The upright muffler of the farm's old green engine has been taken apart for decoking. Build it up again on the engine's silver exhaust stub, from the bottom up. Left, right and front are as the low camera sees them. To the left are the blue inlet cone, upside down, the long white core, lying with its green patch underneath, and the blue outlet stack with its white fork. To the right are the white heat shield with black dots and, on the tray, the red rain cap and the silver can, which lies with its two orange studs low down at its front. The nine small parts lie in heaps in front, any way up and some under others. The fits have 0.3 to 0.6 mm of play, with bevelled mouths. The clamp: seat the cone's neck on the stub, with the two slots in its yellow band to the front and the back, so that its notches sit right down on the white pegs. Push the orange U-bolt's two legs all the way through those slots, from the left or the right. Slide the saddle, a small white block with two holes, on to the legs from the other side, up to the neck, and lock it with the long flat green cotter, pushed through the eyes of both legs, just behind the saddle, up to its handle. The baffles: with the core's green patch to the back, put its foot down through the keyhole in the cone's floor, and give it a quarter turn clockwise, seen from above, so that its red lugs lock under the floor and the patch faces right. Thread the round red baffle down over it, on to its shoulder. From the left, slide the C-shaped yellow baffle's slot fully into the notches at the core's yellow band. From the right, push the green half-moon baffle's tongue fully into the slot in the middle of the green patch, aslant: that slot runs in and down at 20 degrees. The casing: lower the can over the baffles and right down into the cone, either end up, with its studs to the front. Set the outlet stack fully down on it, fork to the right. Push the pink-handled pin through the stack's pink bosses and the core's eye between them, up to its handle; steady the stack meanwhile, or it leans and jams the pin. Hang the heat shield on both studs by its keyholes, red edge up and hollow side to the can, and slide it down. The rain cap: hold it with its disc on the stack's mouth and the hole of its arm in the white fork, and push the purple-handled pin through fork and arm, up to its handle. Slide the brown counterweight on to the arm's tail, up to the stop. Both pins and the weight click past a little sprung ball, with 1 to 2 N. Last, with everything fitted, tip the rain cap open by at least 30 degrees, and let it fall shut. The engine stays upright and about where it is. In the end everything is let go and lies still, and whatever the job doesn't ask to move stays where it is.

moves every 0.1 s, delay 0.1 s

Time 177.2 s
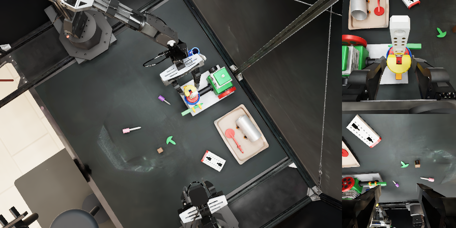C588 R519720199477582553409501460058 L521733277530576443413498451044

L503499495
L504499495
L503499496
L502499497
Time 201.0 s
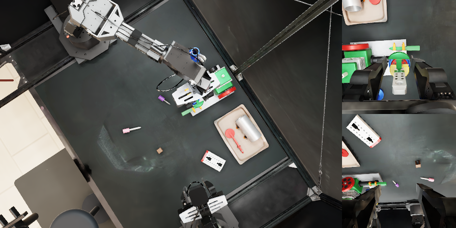C588 R519720199477582553408501460058 L526725267511597479412500453039

L497496506
L497495506
L499494506
L499495506
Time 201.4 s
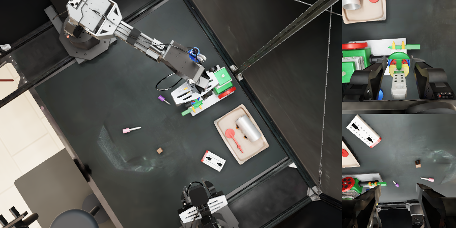C588 R519720199477582553408501460058 L525726267512597478412500453039

L500494506
L499495506
L500495506
L500495506
L500495506
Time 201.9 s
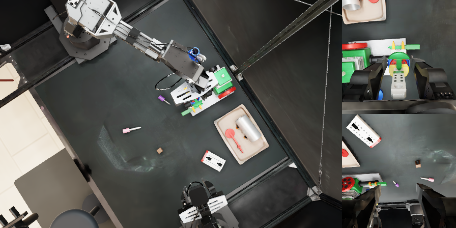C588 R519720199477582553408501460058 L525726267512597478412500453039

L500496505
L501498505
L502498504
L502501501
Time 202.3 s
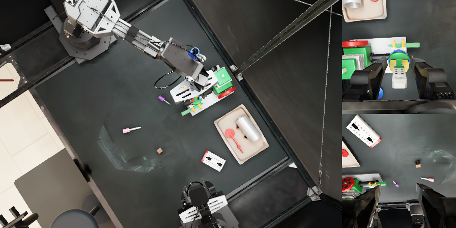C588 R519720199477582553408501460058 L525725270511597478412500452039

L501501496
L501501496
L500500496
L500500496
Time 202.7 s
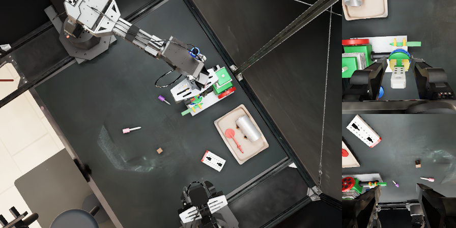C588 R519720199477582553408501460058 L525725270512597478412500452039

L500500496
L499500496
L500500497
L500500498
L500500498
L500500498
L499501498
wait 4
L499501502
L497502504
L495504507
L493504509
L494503510
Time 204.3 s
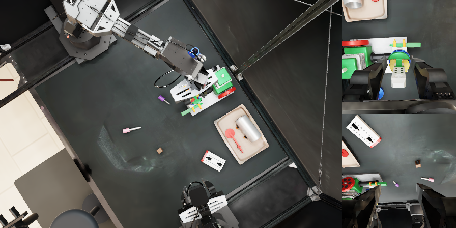C588 R519720199477582553408501460058 L524725270513597477412501453039

L495504511
L495505512
L495504511
L496503509
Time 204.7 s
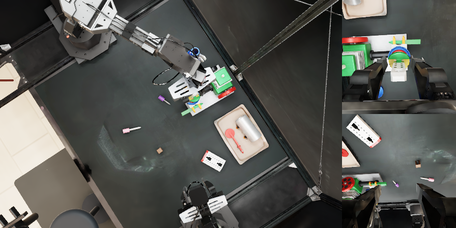C588 R519720199477582553408501460058 L523726271513597478412501453039

L497503508
L497502507
L497501506
L498502506
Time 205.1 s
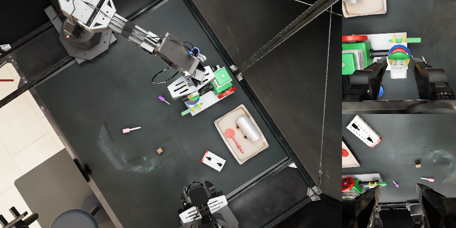C588 R519720199477582553408501460058 L523726272513597478412501453039

L498501506
L498501505
L499501505
L499501504
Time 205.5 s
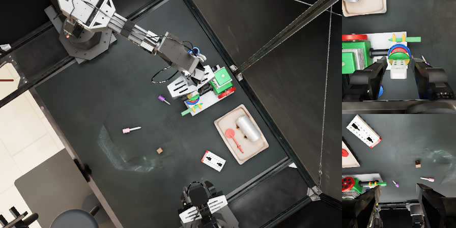C588 R519720199477582553408501460058 L523726273513597478412500453039

L500502503
L500501502
L500502502
L500501501
L500502502
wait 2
L500500499
L501499497500501500490
L501499497
L501499496
L502499496
L501499496
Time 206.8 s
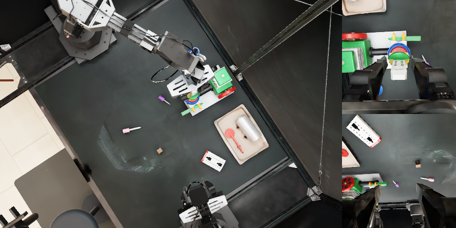C588 R519720199477582553408501460058 L522726273512597478412500453039

L502499496
L502499496
L502499496500500500514
L501499496499500499514
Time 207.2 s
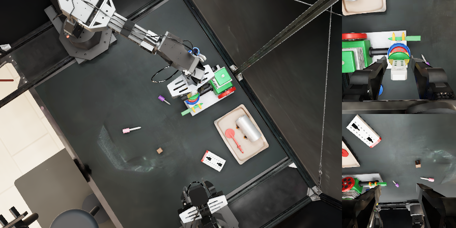C588 R519720199477582553408501460058 L522726273512597478412500453040

L501499496499500499512
L500498496
L499499497
L500499498
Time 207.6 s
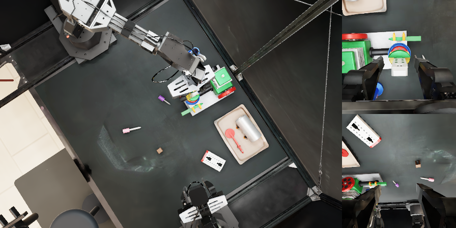C588 R519720199477582553408501460058 L523726273512597478412500453052

L499499498
L499499498
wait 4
R507499514498500495510 L499489502
R513499528496500490510 L498478505
R523501545494501486505 L498458502499506495500
R529503553493499484500 L498443499498511489500
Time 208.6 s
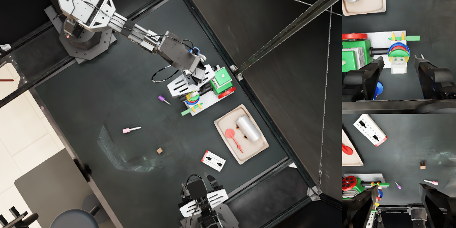C588 R522721207485586549410508458067 L522722273512597478411500454052

R537508556491499485500 L494428493497520480500
R541513556490498486500 L490421490497528474500
R546518553489498488500 L482418489499534470500
R549521550489498489500 L476420492501536468500
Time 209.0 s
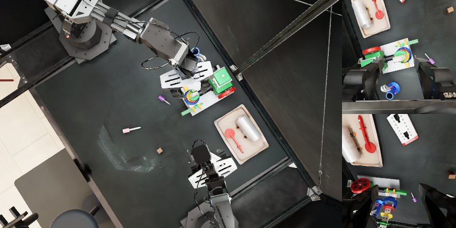C588 R536727226500593536414519452067 L518696270529590468404525484052

R553526543489498491500 L469427497504536467500
R555529539489498493500 L464435501507537467500
R557531532490497495500 L460452507511536468500
R558533528490497496500 L458463509513536469500
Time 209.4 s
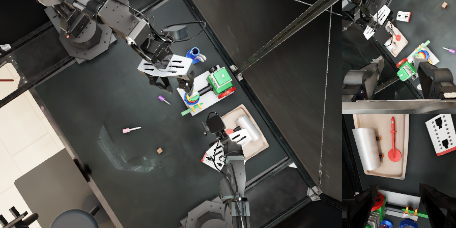C588 R555739240508597521419519445067 L505671269546577455426561529052

R555533520490498497500 L456479513516535470500
R552532516491498498500 L456491516519535471500
R538522510494498499500 L456509519522535473500
R526512506497499499500 L457523520524535474500
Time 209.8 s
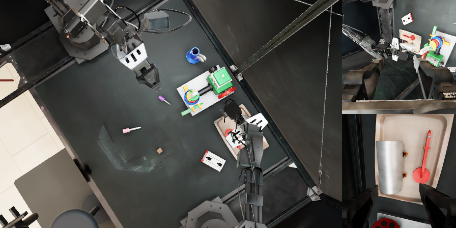C588 R573752245510599508421513440067 L487664275552568448474570566052

R512502504 L459541522526535476500
R505496503 L460553522527534478500
R503492502 L463566524527533482500
R502492501 L465573524527532484500
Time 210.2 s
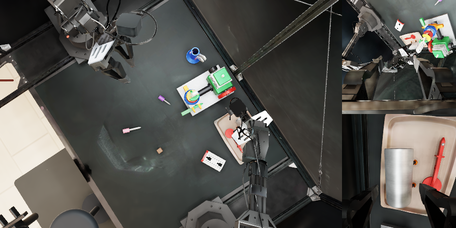C588 R576755245511599507421512439067 L471678284549569447527546584052

R502492502 L468579525526529488500
R502492502 L469581524526527490500
R501493501 L472578523523524493500
R501494500 L474574523521522495500
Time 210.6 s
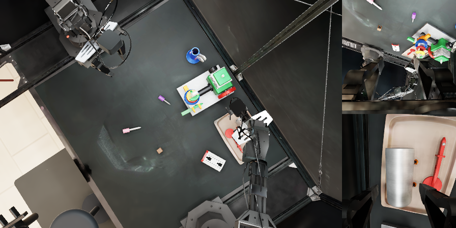C588 R576754246511599507422513439067 L459703293543576452561515578052

R501495500 L483556518516515498500
R500497500 L490541512511509500500
L496524506507504500500
L499514502504502501500
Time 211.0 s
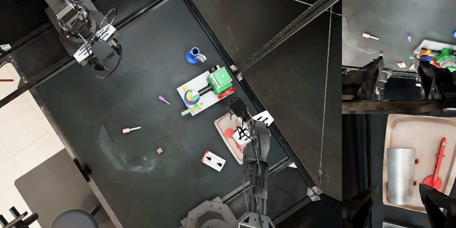C588 R576753246511599508422514439067 L454717299540581456571504571052

L501510500503502501500
L501509500503501501500
L503509501503499501500
L502509501503499501500
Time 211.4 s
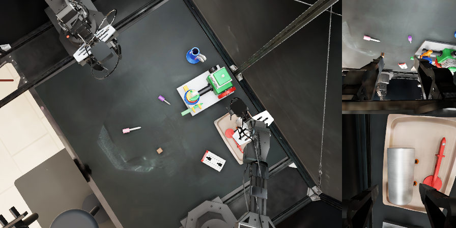C588 R576753246511599508422514439067 L453718299539581456572503569052

L502507500
L501505499
L500503500
hold
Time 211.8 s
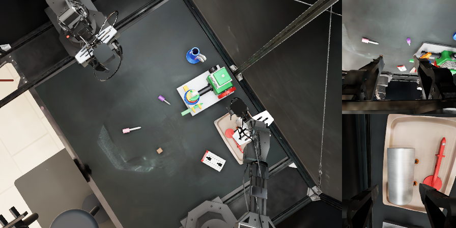C588 R576753246511599508422514440067 L454719299539582458572502570052

hold
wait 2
R501507500
R501513500
R500512499
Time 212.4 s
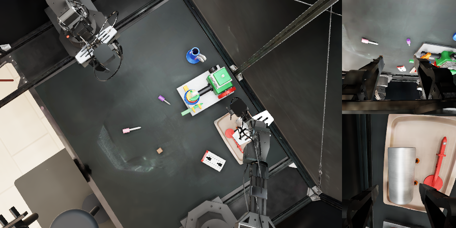C588 R576753247511599509422515440067 L454720299539582458572502570052

R500517496
R500520495
R500522495
R501518494
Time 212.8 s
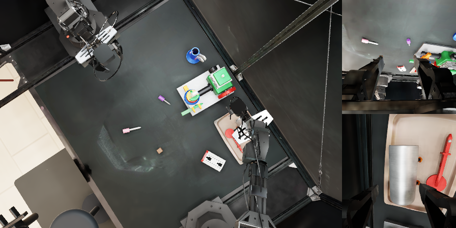C588 R577755248511599511422516439067 L454720299539582458572502570052

R500517494
R501517495
R500520494497500501500
R500517494
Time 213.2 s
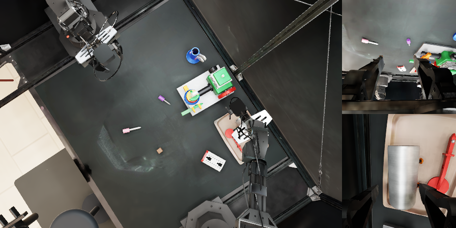C588 R577758248511599511422516439067 L454720299539582458572502570052

R500515494
R499515494
R499514494497501501500
R499512494
